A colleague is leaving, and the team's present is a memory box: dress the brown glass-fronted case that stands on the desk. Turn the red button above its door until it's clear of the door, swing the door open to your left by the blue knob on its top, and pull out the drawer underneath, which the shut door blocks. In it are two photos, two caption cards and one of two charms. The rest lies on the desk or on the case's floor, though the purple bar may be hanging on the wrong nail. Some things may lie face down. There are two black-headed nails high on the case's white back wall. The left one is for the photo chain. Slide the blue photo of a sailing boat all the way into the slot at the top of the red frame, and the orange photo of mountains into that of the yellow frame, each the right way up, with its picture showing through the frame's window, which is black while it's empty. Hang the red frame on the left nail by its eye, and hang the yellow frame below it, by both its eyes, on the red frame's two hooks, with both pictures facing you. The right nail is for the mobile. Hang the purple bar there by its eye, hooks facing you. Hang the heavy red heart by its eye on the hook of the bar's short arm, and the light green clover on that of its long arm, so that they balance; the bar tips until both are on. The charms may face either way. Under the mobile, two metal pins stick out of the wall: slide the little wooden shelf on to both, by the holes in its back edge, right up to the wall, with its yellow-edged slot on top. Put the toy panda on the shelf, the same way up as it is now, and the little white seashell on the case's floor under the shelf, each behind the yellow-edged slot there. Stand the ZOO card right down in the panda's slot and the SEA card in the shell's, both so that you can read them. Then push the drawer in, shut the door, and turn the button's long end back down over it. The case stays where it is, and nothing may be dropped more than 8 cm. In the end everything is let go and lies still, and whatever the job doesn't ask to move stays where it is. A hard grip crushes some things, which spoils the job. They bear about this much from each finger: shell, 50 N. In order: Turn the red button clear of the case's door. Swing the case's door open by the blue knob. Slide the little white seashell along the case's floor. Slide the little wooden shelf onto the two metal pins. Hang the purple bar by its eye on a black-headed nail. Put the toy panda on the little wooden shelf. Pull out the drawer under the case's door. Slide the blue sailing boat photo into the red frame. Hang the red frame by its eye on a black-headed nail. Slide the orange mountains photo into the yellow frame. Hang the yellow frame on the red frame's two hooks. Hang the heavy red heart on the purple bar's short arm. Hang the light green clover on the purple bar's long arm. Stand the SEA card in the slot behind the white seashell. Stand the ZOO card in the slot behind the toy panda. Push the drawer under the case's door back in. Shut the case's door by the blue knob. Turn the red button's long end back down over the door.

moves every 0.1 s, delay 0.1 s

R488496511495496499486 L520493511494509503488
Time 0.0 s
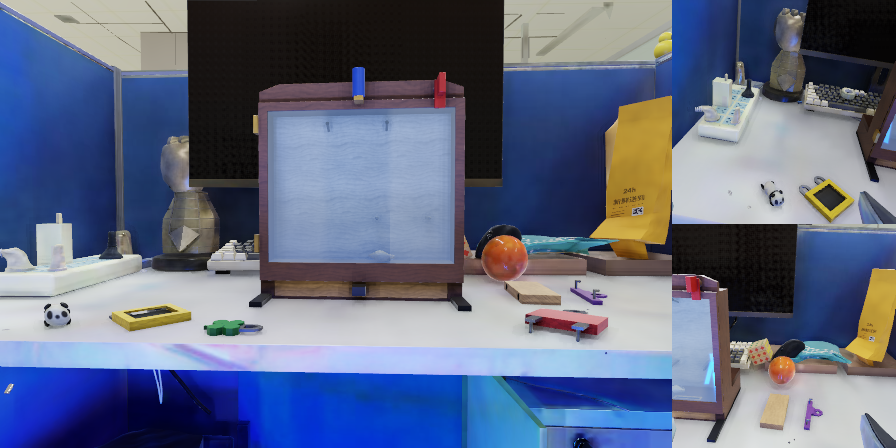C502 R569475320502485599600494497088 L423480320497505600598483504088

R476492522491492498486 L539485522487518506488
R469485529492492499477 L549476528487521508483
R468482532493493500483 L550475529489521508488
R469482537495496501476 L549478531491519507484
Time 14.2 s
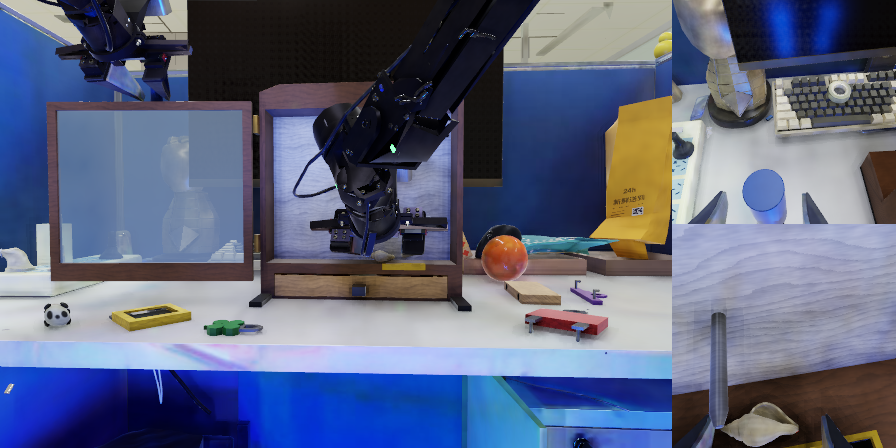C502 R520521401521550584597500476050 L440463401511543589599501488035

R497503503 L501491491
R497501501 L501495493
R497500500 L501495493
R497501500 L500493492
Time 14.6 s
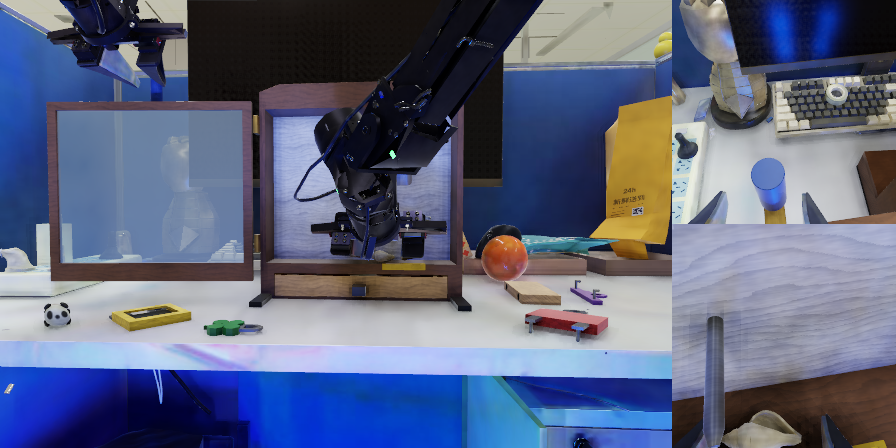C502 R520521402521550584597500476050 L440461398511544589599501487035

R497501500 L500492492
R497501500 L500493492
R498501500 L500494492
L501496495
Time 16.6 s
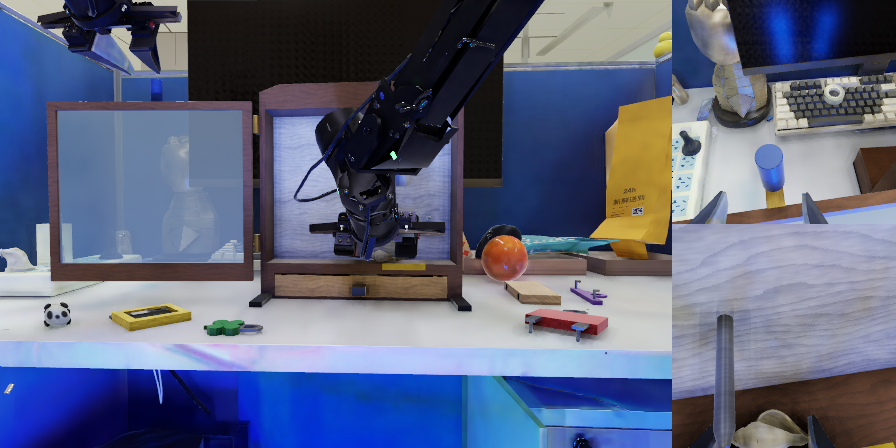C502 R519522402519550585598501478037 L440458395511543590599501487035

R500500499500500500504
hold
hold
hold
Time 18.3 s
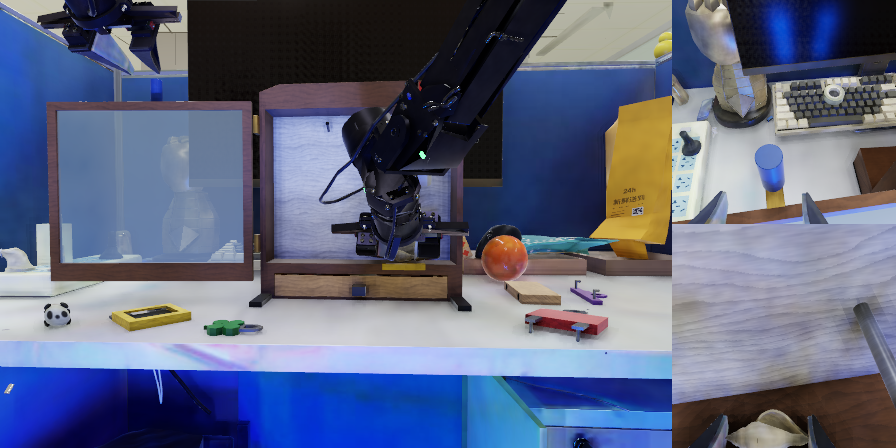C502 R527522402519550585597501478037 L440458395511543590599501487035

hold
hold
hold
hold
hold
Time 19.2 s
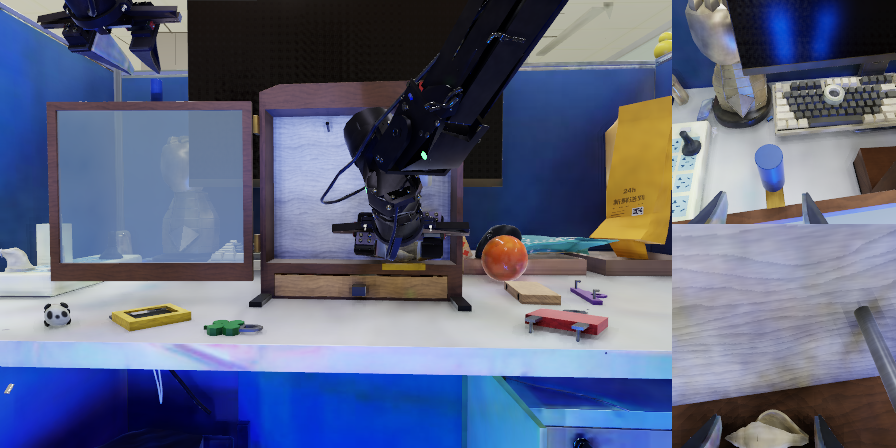C502 R527522402518550585598501478054 L440458395511543590599501487035

hold
hold
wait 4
R498495491
R496490483
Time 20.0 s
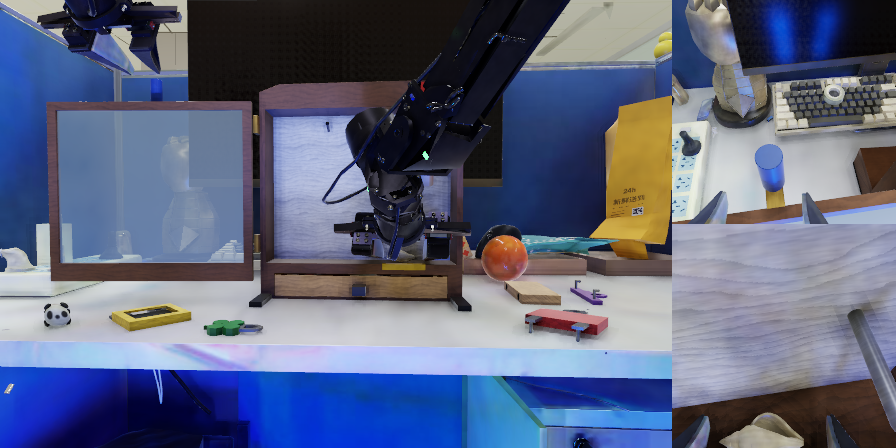C502 R527522402519551584598500478055 L440458395511543590599501487035

R496481472
R499475466500502500500
R522475470497506500500
R543478476493508500500
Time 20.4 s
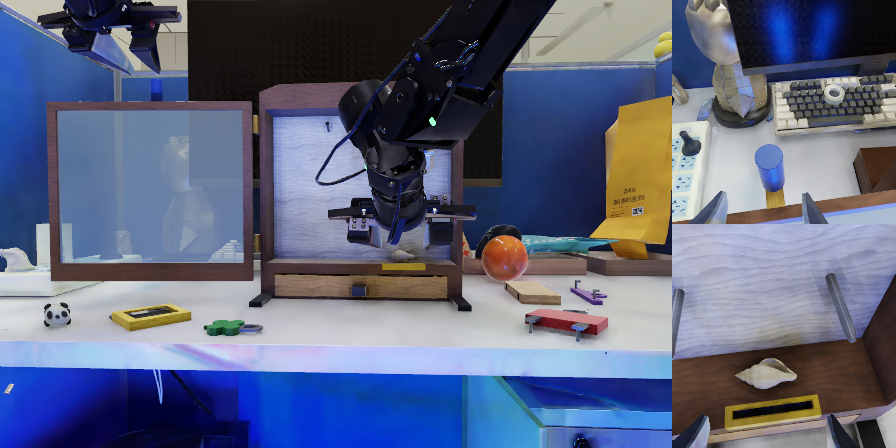C502 R526515390518552583598500479055 L440458395511543590599501487035

R559485479489509500500
R560489479486508500500
R558496481481505501500
R558500484476503502500
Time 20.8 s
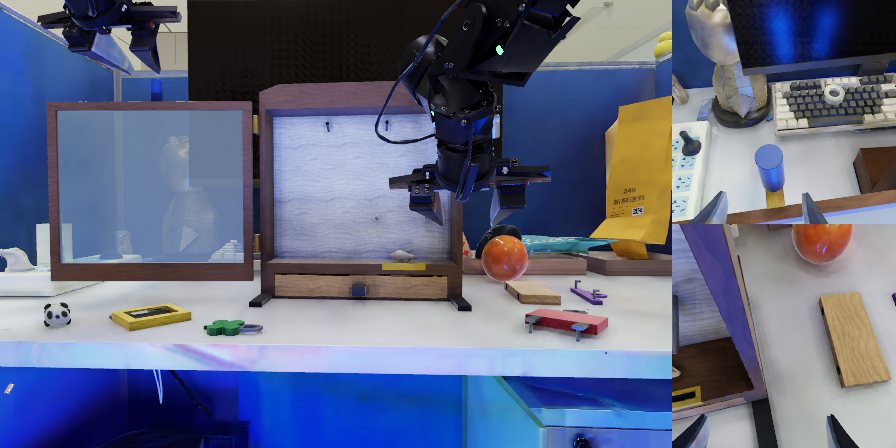C502 R550509383526565571595496469055 L440458395511543590599501487035

R551508501473497506505
R543514515472493508505
R529528524474488510500
R520535525477486511500
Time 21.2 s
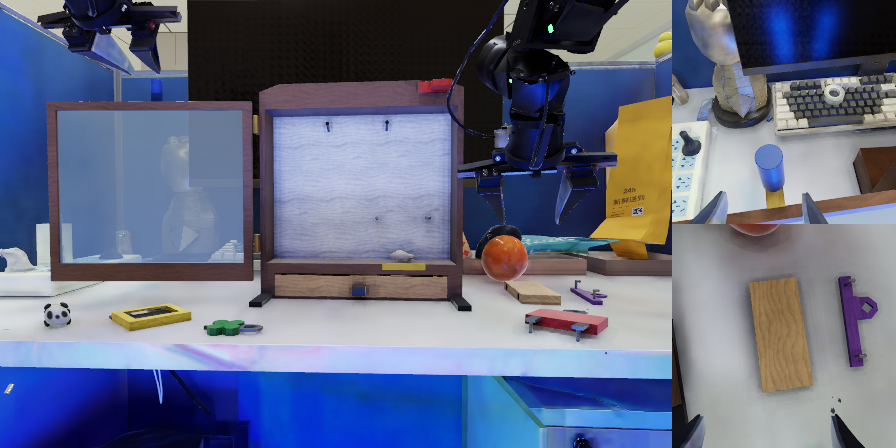C502 R569512390516586548596496474059 L440458395511543590599501487035

R508534516486490508500
R500531504493495503500
R495516501498498501500
R496505501
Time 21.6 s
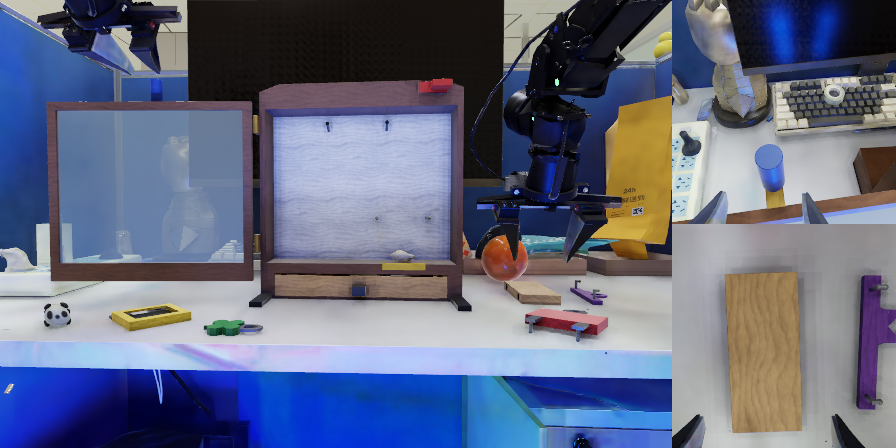C502 R571523394507592538598500482059 L440458395511543590599501487035

hold
hold
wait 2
R500509502
R500516504
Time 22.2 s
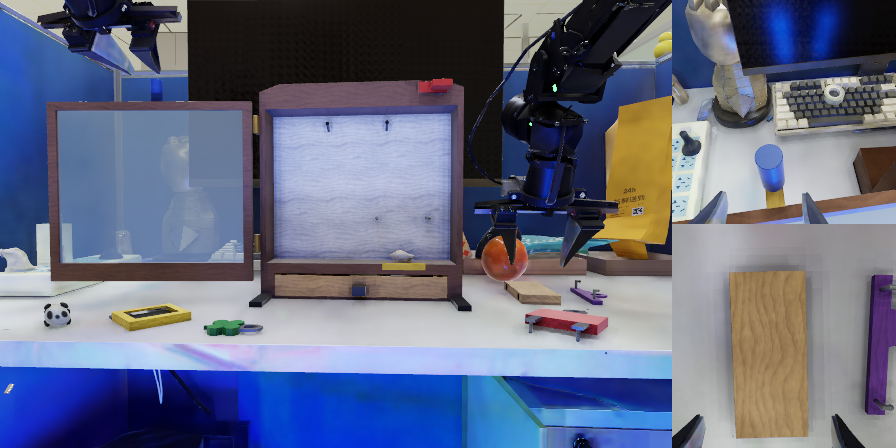C502 R571524394507592538598500482059 L440458395511543590599501487035

R500519504
R500517503
R501513503
R500511502
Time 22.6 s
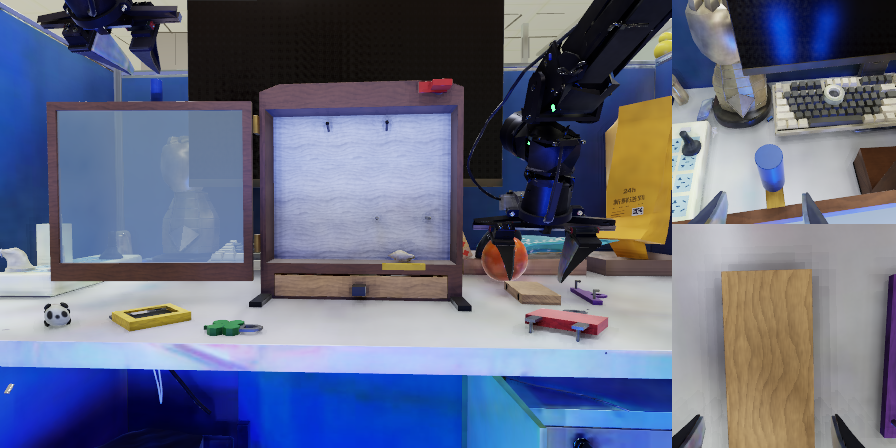C502 R571530396507592538598500482059 L440458395511543590599501487035

R500510502
R500508501
R501508501
R501509501
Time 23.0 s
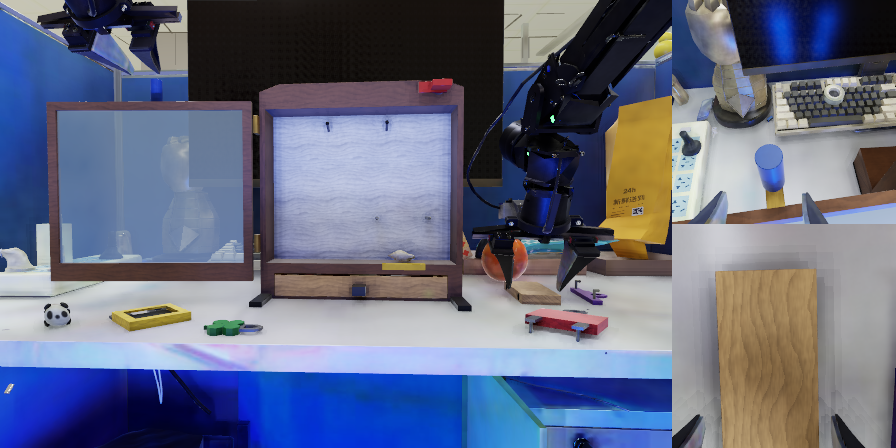C502 R571532396507592539598501482059 L440458395511543590599501487035

R500509501
R500507501
R500504500
R500502500
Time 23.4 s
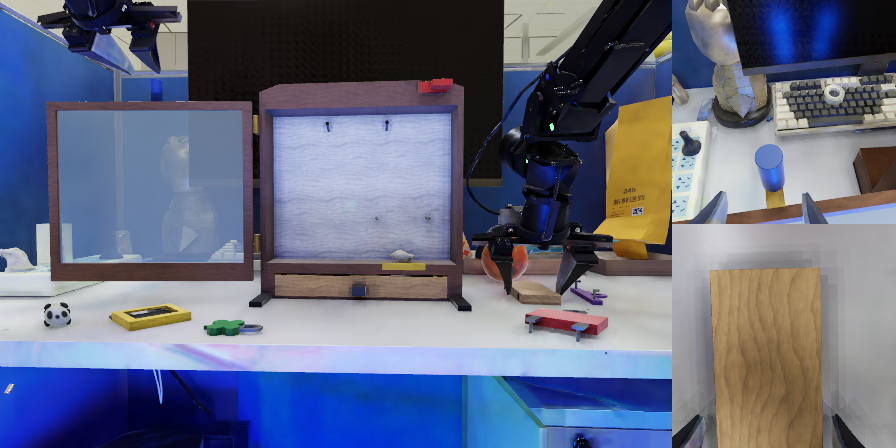C502 R571534396507592538598501482059 L440458395511543590599501487035

hold
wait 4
R500501500500500500460
R500500500500500500460
R500500500500500500460
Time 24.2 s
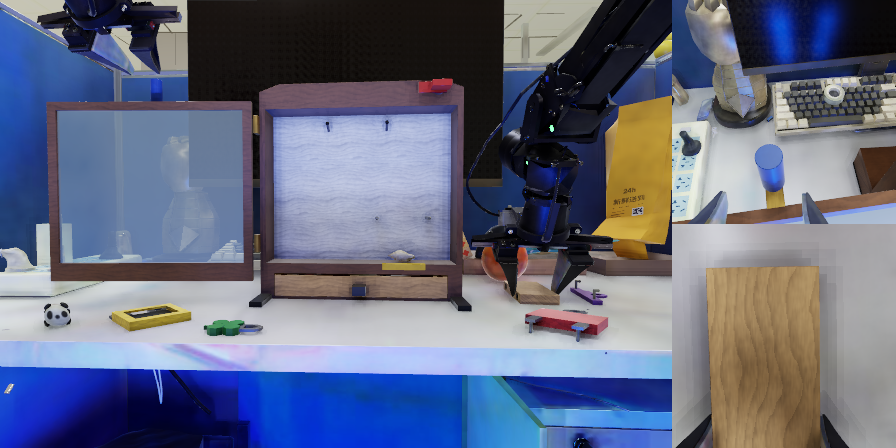C502 R571535396506592538598500482048 L440458395511543590599501487035

R500500500500500500460
R500500500500500500460
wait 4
R500487500
R500473500
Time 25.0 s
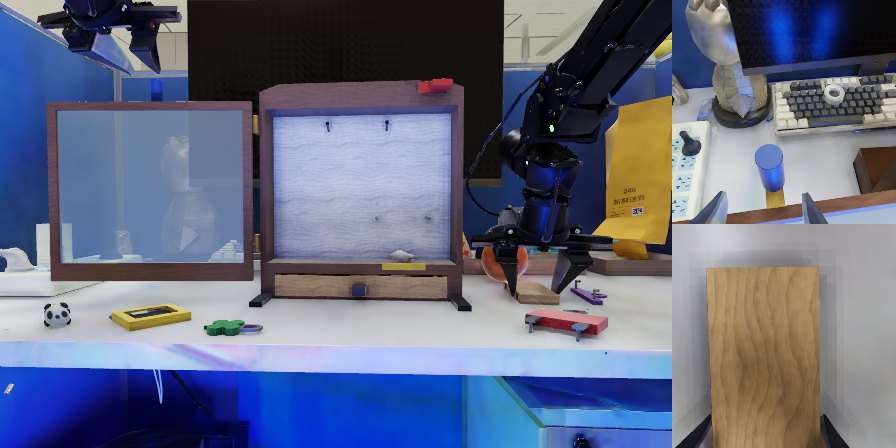C502 R571534396506592538598500482048 L440458395511543590599501487035

R497466494500503505490
R495465487501507510490
R485472474501516523490 L515512488502497500500
R477481462500524533490 L529525476504494501500
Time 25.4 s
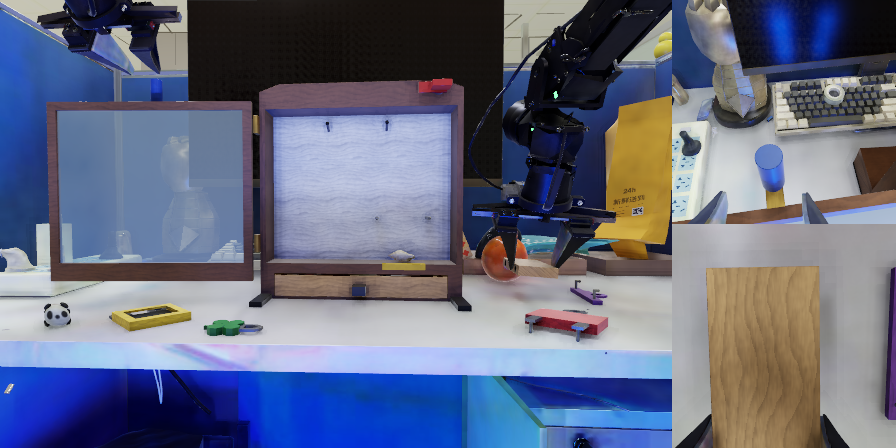C502 R568524391497593538596513474048 L441461394509543590599502489035

R469485462497528538490 L539528473506494501500
R466484468496529539490 L535524477508494500500
R463485473492529539490 L533525479508495498496
R461485476489528539490 L535526479507497497500
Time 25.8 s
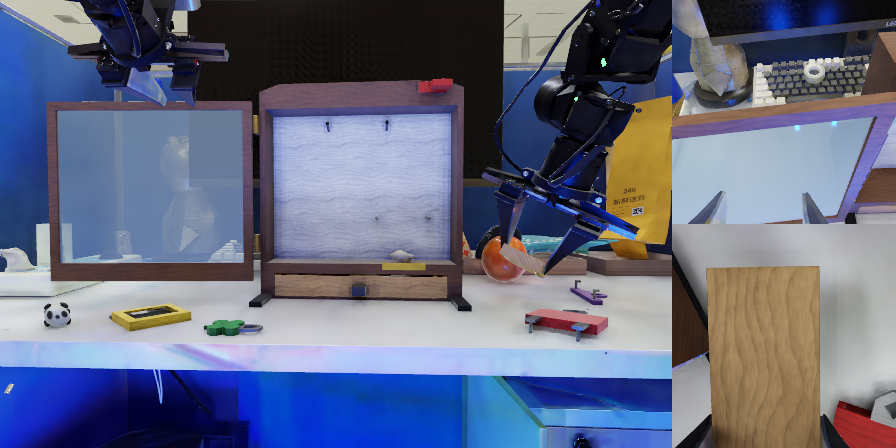C502 R556520376468587537564549442048 L458475383505538592600504492033

R460484480485527538490 L537525480507499496500
R459483484481526538490 L538525481507501495500
R457483489477524537490 L538527481506503495500
R456483492473523535490 L540530481504504495500
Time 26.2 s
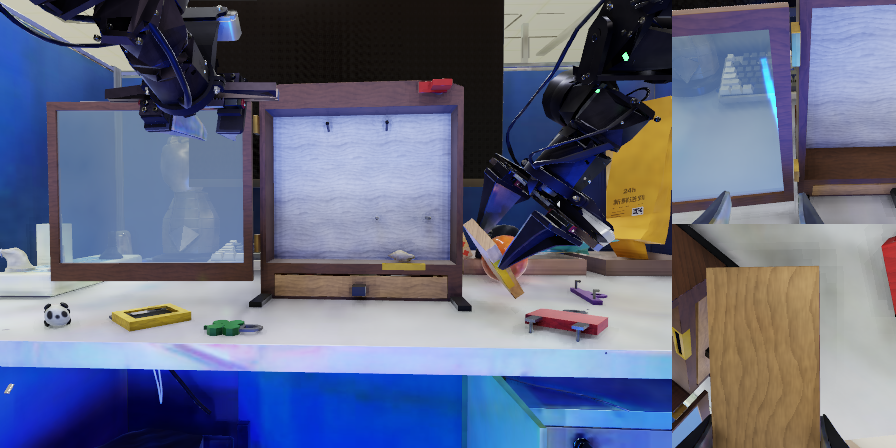C502 R542516370442574535515552416048 L474487374510531594599501489031

R455484496469521533490 L541529480504505495500
R454487499466519531490 L541529479504506494500
R454489503462517528490 L540529478503507494500
R453488505460516527490 L540528478502507494500
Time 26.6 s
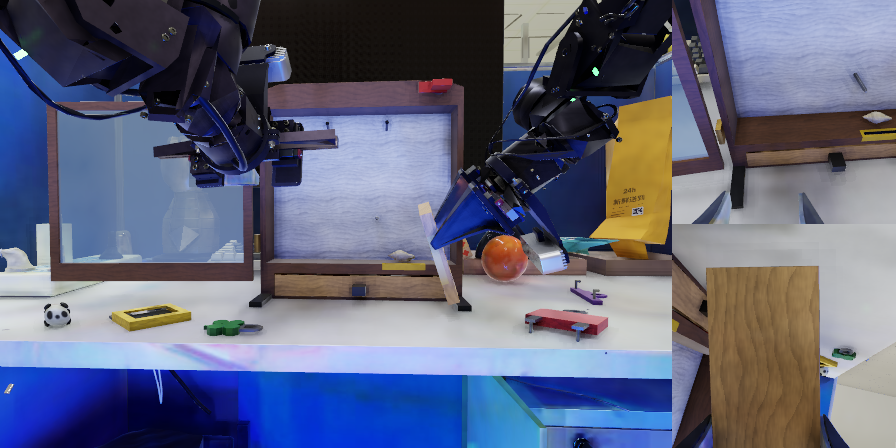C502 R525512370424560525478513403048 L490499365521527594598495480031

R458491504465512522490 L540528477502508494500
R465493504470509516490 L540529475502509494500
R475494504477506511490 L524518492501505496500
R480495502482504509490 L510506508
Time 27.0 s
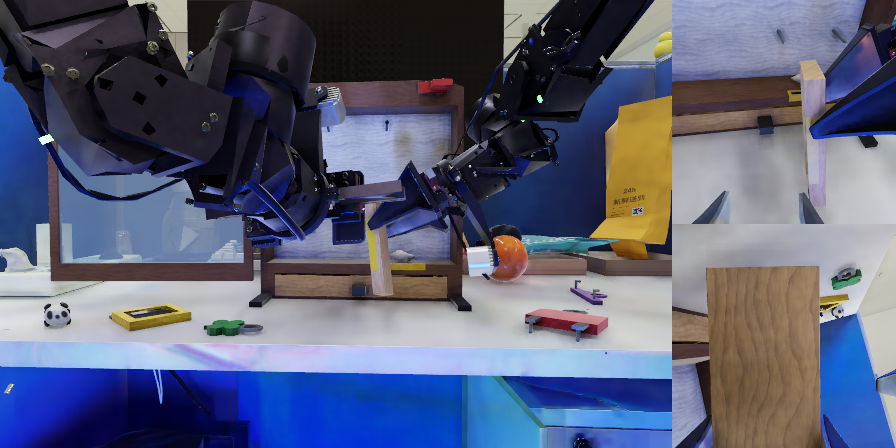C502 R512511373415550515467471410048 L505511356533525591594490468031

R486496500487502507490 L502499515
R490496499491501505490 L503502510
R494495499495500503490 L502503506
R496496498497500502490 L502502504
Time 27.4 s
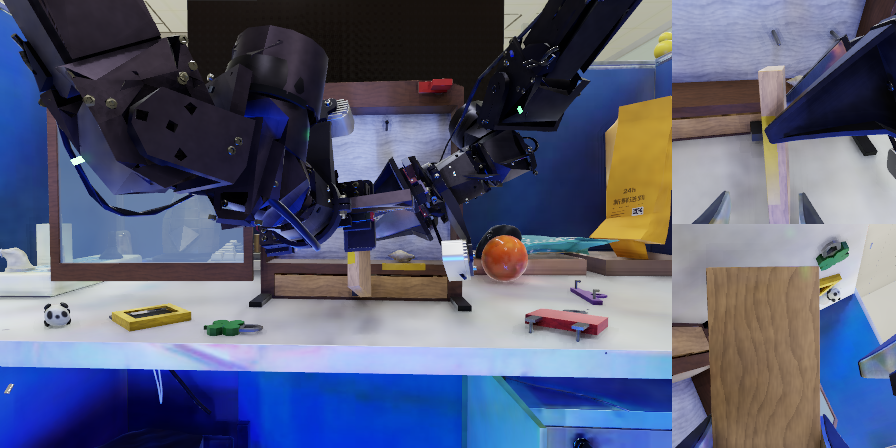C502 R509510374413547512466460415048 L505511360532524592595489470031

R497497497 L501501503
R498497497 L500502502
R498497498
R498497498
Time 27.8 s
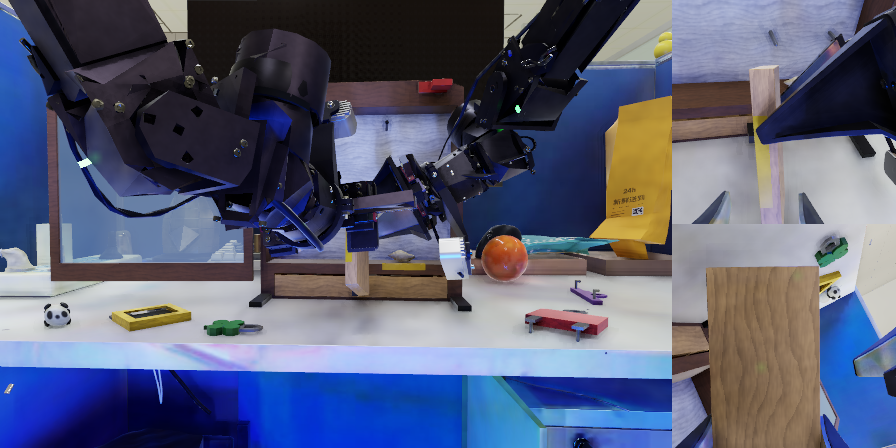C502 R508510374413547512466459415048 L506511361532524592595489470031

R499498498
R499498498
hold
hold
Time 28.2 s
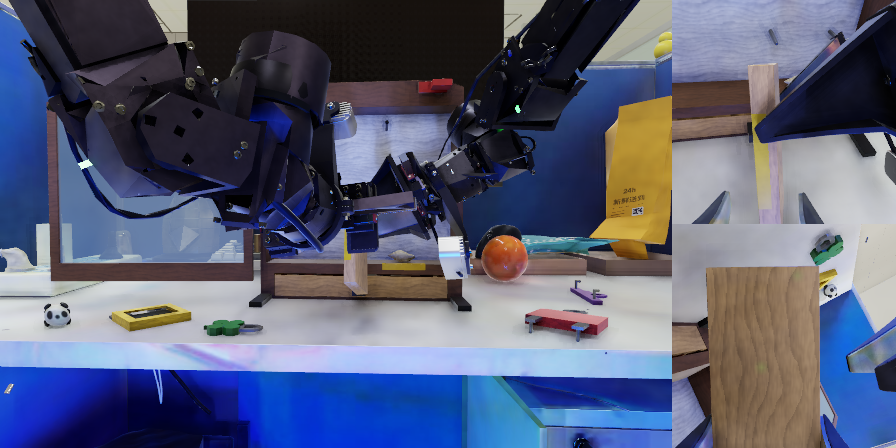C502 R508510373412546511467458416048 L506511361532524592595489470031

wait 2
L502502507500500499500
L504503513
L503502512
L503502510500501499500
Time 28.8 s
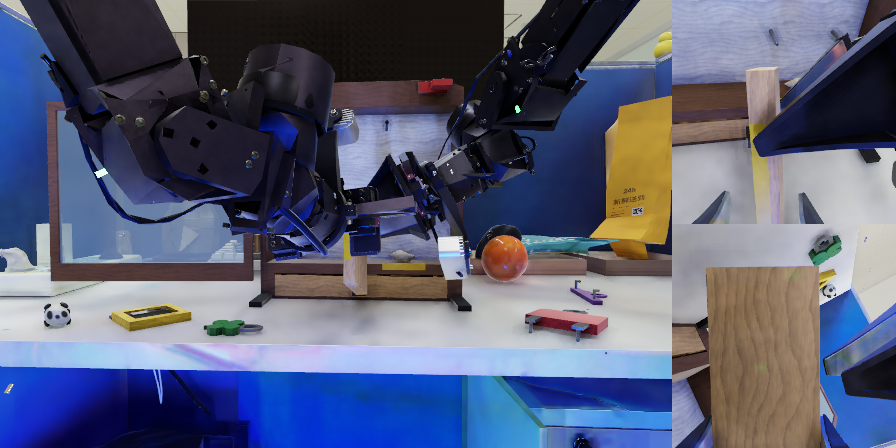C502 R508510373412546511467457416048 L506512365532524592595488470031

L503502509
L503502507
L502501504
L502502504
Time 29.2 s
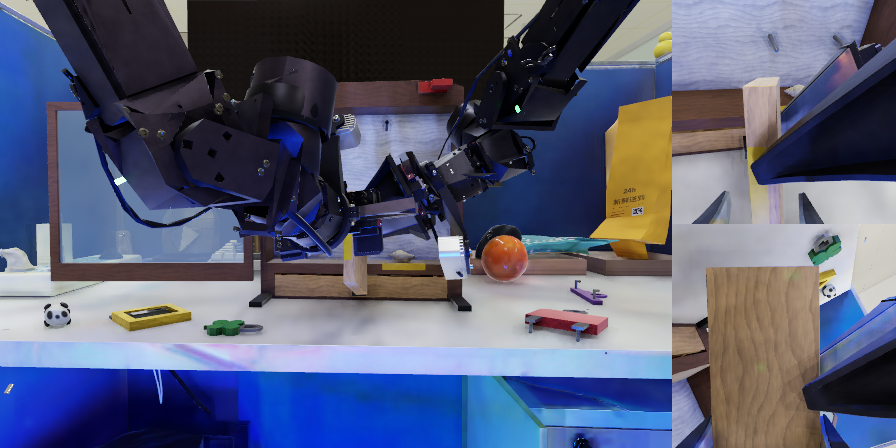C502 R508510373412546511467457416048 L508512368533523592594487469031

L502502506
L502503507
L501503505
L501502502
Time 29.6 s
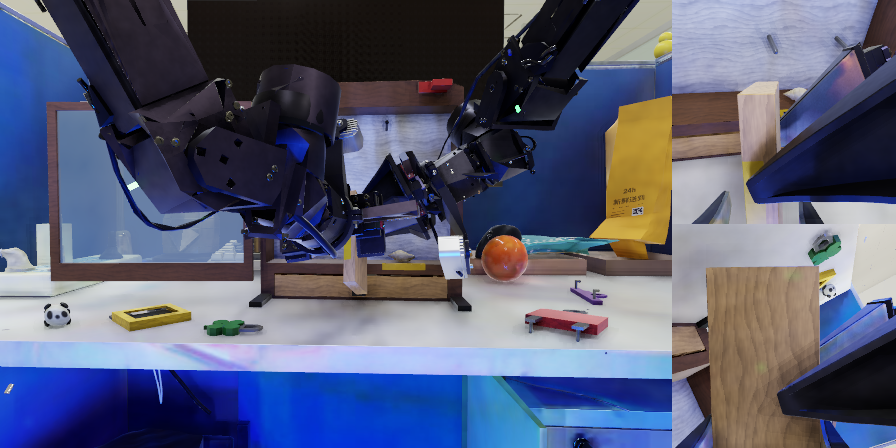C502 R508510373412546511467458416048 L508513370533524591594487470031

hold
hold
hold
hold
L500500500500500500468
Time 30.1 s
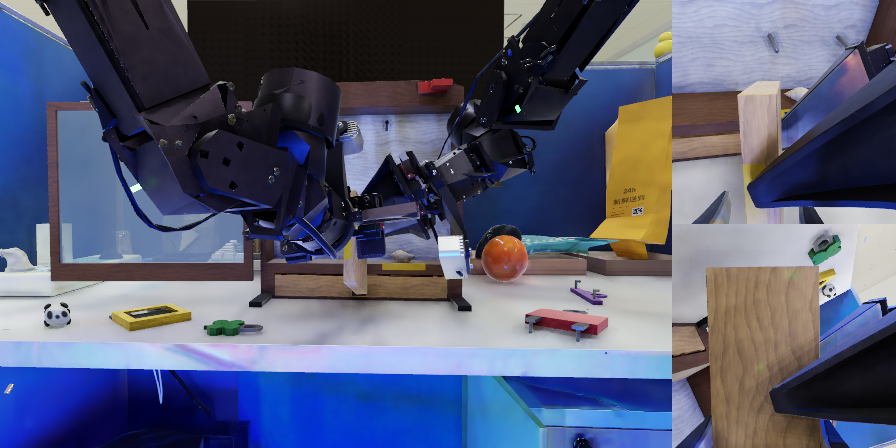C502 R508510373412546511467458416048 L508513370533524591594487470031

L500500500500500500468
L500500500501500500484
L500500500500499500488
L500500500500499500488
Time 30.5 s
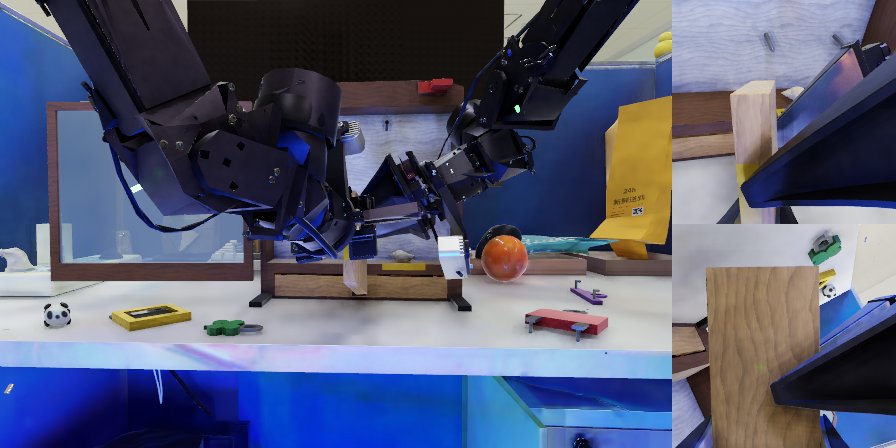C502 R508510373412546511467458416048 L509513370534524591594487469012

L498500501500499500488
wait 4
R500500500500500501514
R500500500500500501511
R500500501500500500509
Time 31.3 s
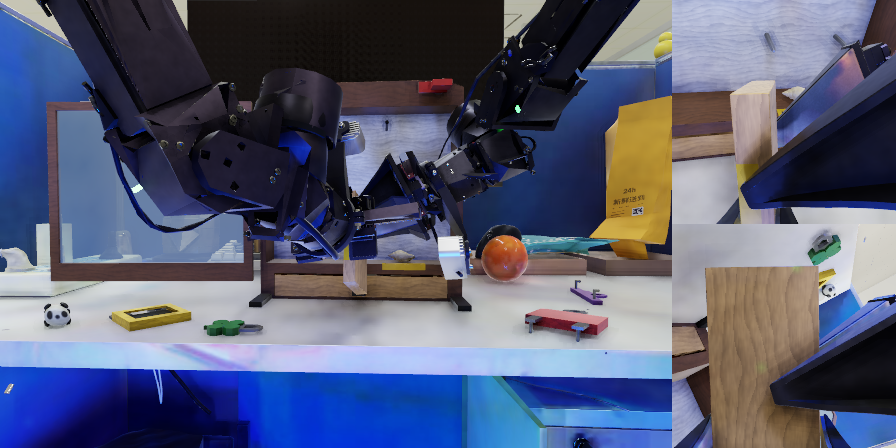C502 R508510373411545511468457416057 L508513370532524592595488470012

R501501502 L502500499
R501501502 L502500499
R501502501 L502500499
R501502501
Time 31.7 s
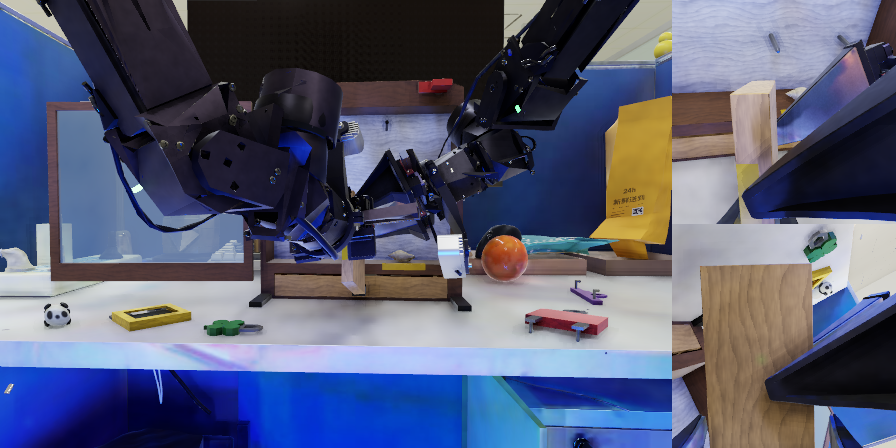C502 R508509373411545511468457416058 L508513370532524592595488470012

R501502501
R511496500
R521491499
R535494492512496491494
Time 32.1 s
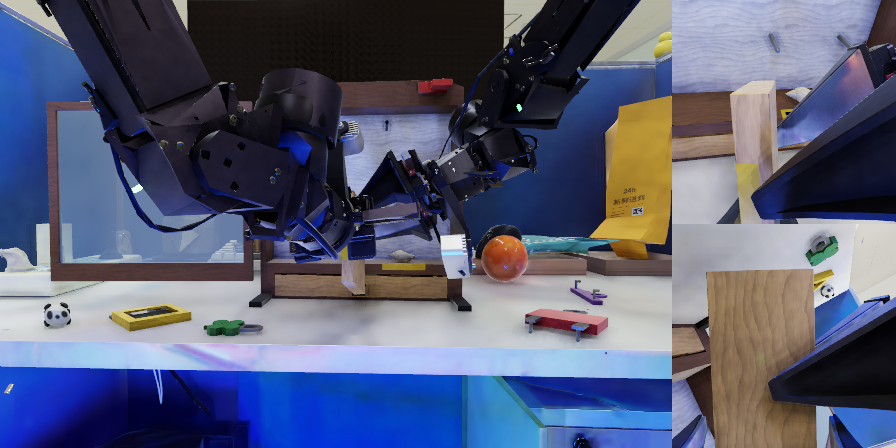C502 R511509373412547511466457416058 L508513370532524592595488470012

R542501485524492482494
R546509484531486474489
R548514488533481469491
R549514493531476467488 L502499501503501504490
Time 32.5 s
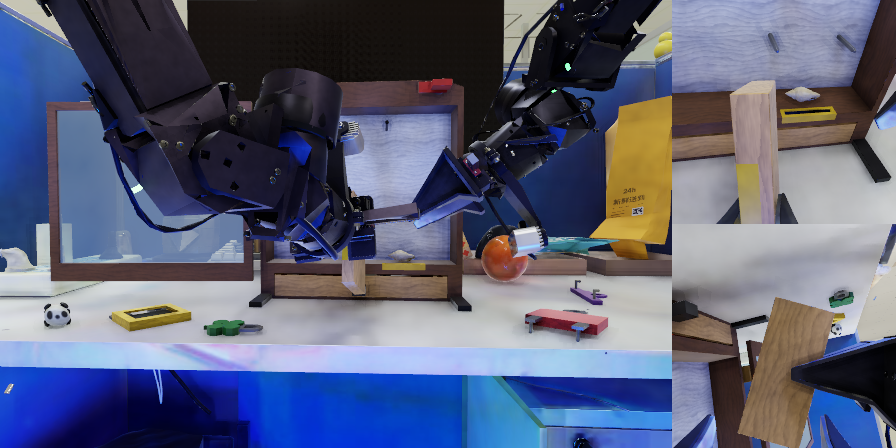C502 R528509368426565519473498404045 L508513370532524592595488470012

R551513498528473467492 L504498502505502508490
R551510505525470467488 L509494507512504523490
R551507510523468467491 L515489511519507536490
R551508517520465467490 L518488510523507543490
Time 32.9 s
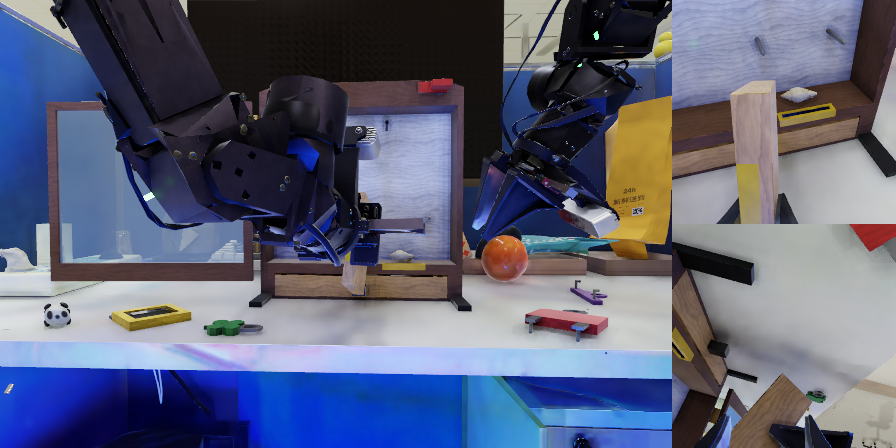C502 R547511370451584523514534407030 L512513373533520592592515464012

R553509521516463467494 L517489510524506545490
R553509525512463468500 L516489510524504546490
R553508527510463469500 L516489509524503546490
R552510528507463470500 L516489508523502546490
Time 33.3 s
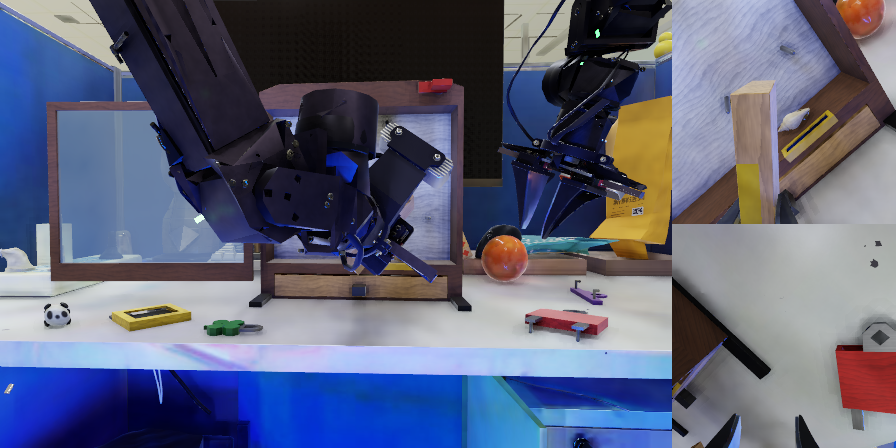C502 R567512381476594524566534433025 L518511376532511594563571470012

R552511530504464470500 L516489507523501547490
R551514528501465471500 L515489507523500547490
R550517526500466472500 L515490506522499547490
R532519514498479483500 L508492510514498529490
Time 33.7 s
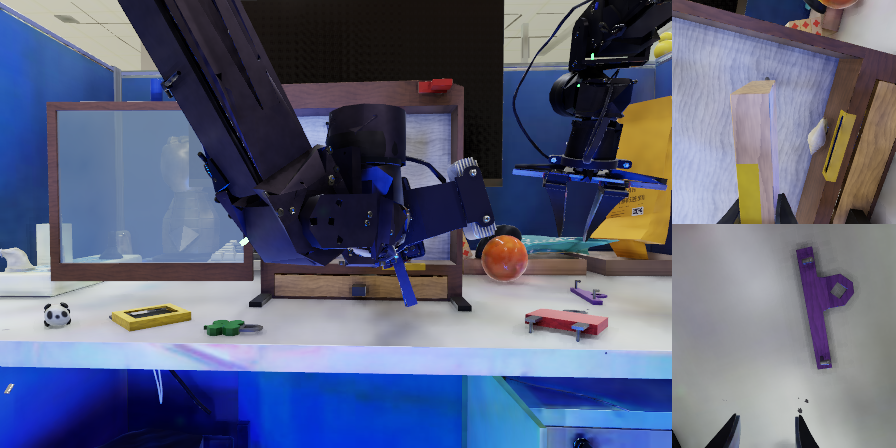C502 R586516393500597525595507470025 L524509379530503595509599494012

R514520504498491492500 L503494514507499512490
R503515501499497498500 L500495514503499503490
R500510503 L499496512
R500504504 L501497507
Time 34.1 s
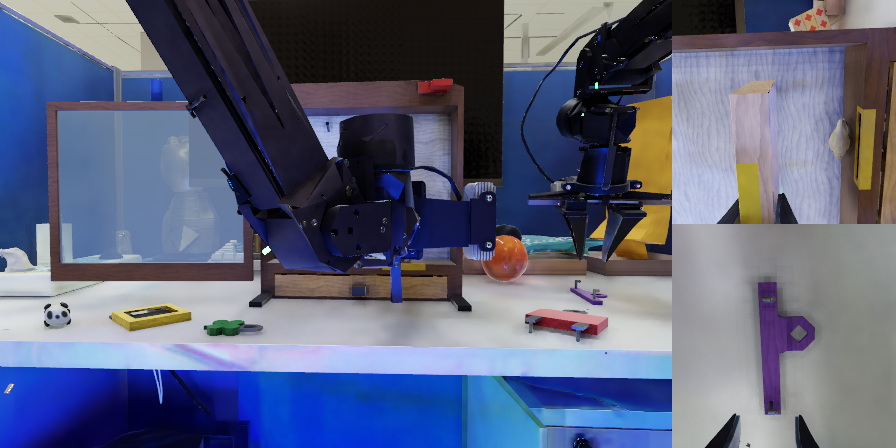C502 R590523394504597523597501477025 L524508384528500596499600500012

R500503503 L503498504
R500501502 L503498502
L501498501
L501497501
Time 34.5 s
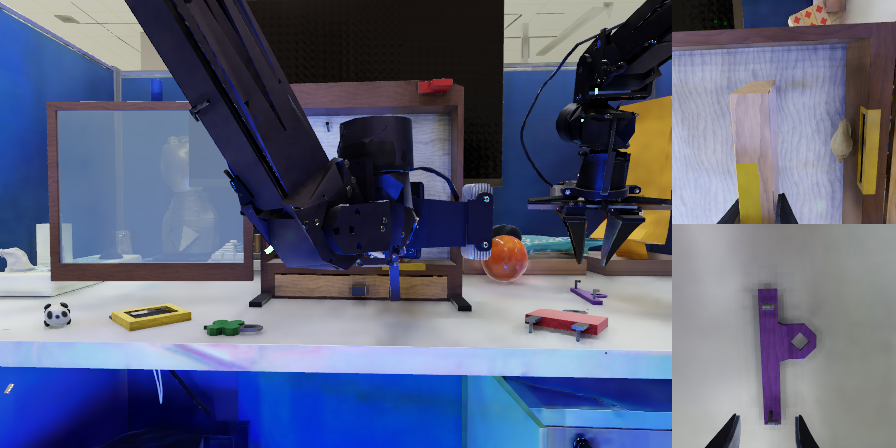C502 R590524394504597523597501477025 L525508385528500596498600500012

L501497501
L501498500
hold
hold
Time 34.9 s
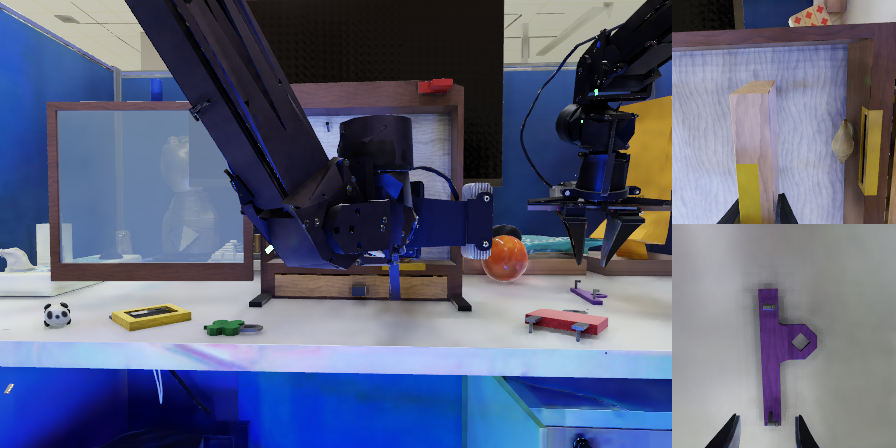C502 R590524394505597523597501477025 L525508385529500596498600500012

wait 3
L501499504
L502499507
L502501509
L501504508
L500504508
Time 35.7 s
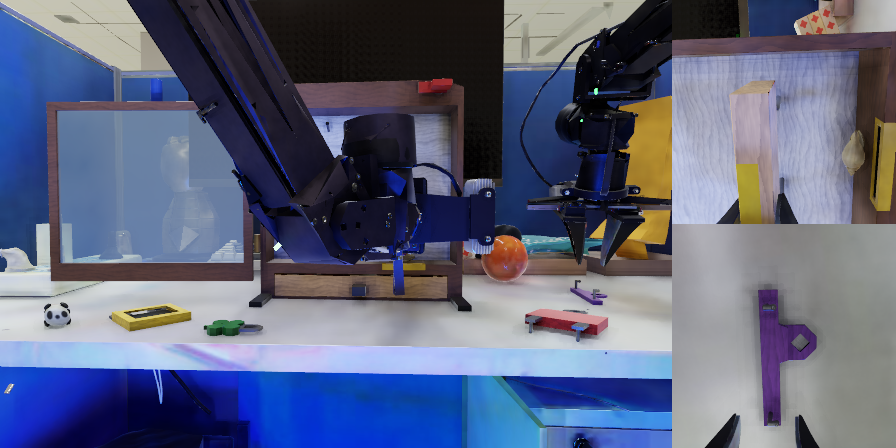C502 R590524394505597523597501477025 L526507388529499596499600501012

L501504508
L501503507
L501503503
L500502501
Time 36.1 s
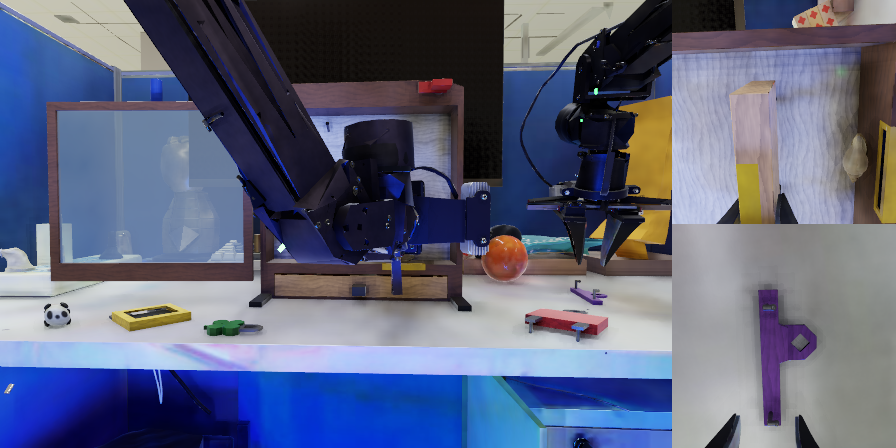C502 R590524394505597523597501477025 L526507390529500596499600501012

hold
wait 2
L500501503
L500501506
L500502508
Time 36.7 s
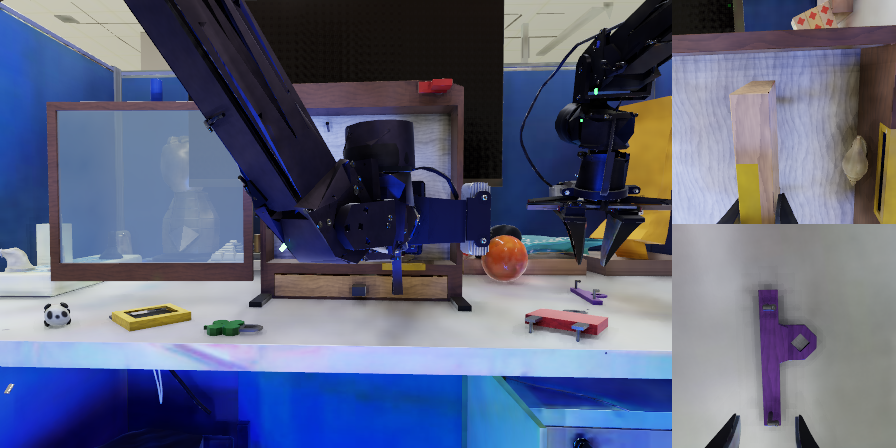C502 R590524394505597523597501477025 L527507391529500596499600500012

L501501508
L501500507
L501501507
L501501508
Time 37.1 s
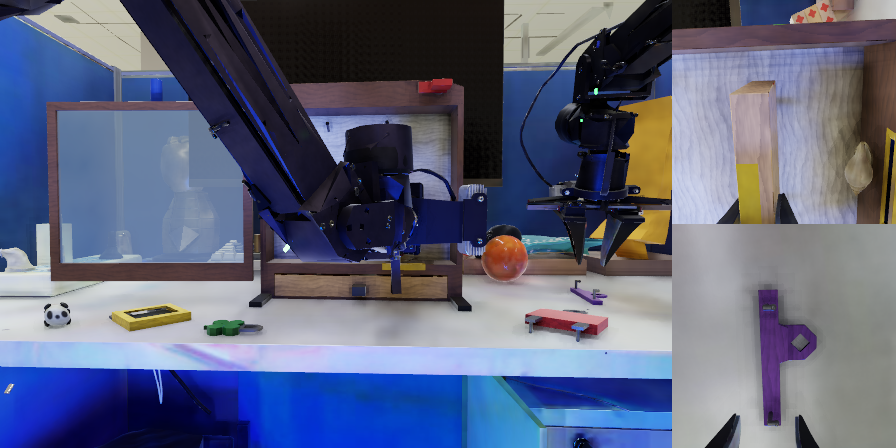C502 R590524394505597523597501477025 L527508394529500596499600500013

L500501508
L500501508
L501500508
L501501507
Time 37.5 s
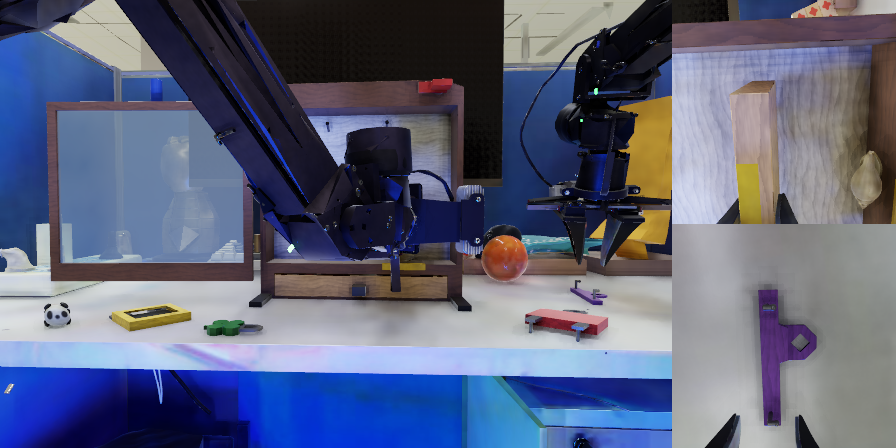C502 R590524394505597523597501477025 L527508397529500596499600500013

L501501507
L500501507
L500501505
L500501503
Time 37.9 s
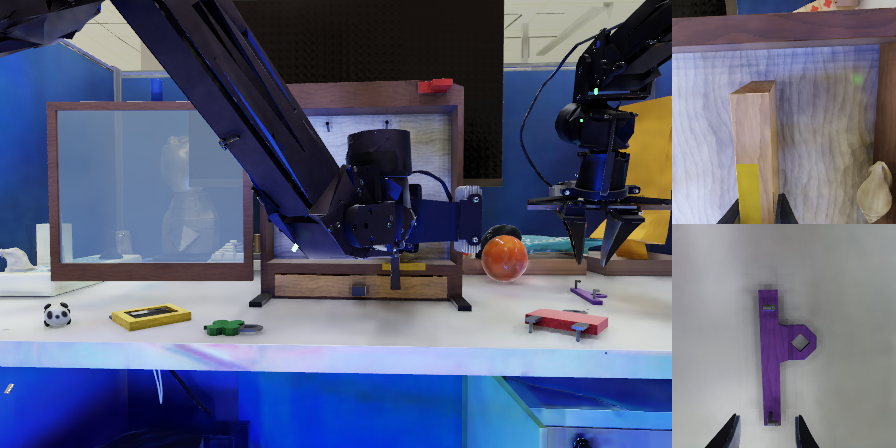C502 R590524394505597523597501477025 L528508399528500596499600500013

hold
L500500500
L500500500500500500490
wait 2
R500511502 L500500500500500500523
R499522503 L500500500500500500523
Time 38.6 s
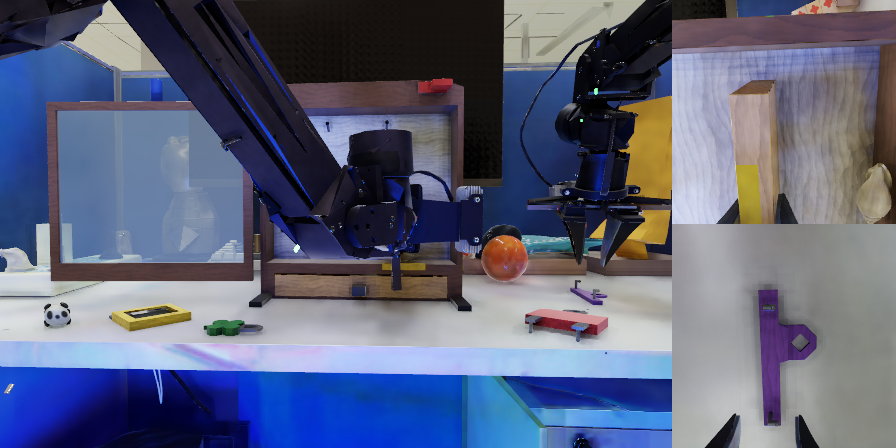C502 R590525395505597523597501477025 L528508399528500596499600500017

R499525504 L499500501500500500517
R500522505500501500500
R501517504 L497501490
R501516501 L495501479
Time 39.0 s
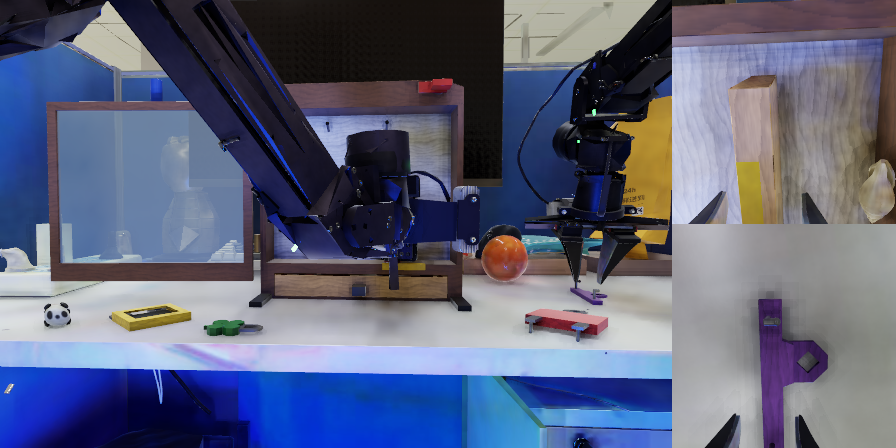C502 R590531396505597524598501478025 L526509399528501596498600500034

R501512500 L491497468499501500500
R501509500 L487491462499502500500
R500508500 L470495476487512504510
R500508499 L455501491476521507510
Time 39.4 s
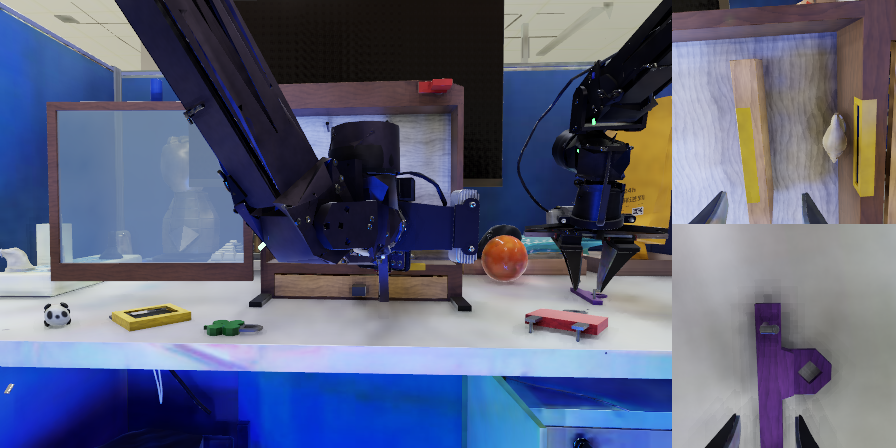C502 R590533396505597524598501478025 L522510386536510593493599492039

R500507499 L442510497471520504512
R500506500 L442524490469516501508
R500505500 L450532479468513498509
R501505500 L449528476469510495506
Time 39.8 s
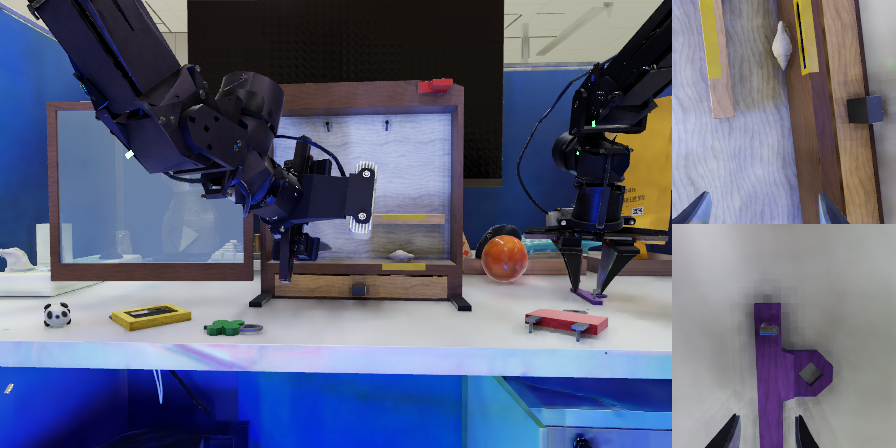C502 R590534396505597524597501478025 L498514385553542574487590459053

R501504499 L446523476471505491508
R500502499 L445522475472502489506
L446518474472500486508
L446515474472498484506
